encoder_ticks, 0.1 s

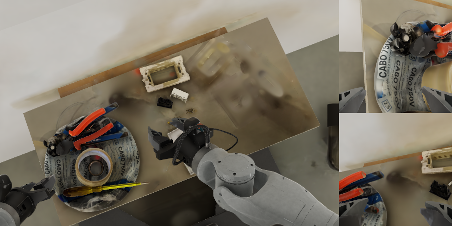R joints -110 -72 57 -97 40 6 -18, 339 -30 136, 75 32 -58, 9 -91 -40, 60. L joints 62 -24 -6 -80 -94 6 -10, 332 286 88, 42 -43 -80, -11 -90 43, 59. Camera 119 40 1276, 21 -8 -97, -36 -93 0
800,1229,2701,940,2501,2120,1839,60,2752,1779,1984,1136,980,2115,1932,59

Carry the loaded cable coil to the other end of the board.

934,1235,2570,991,2630,2149,1777,60,2752,1779,1984,1136,980,2115,1932,60
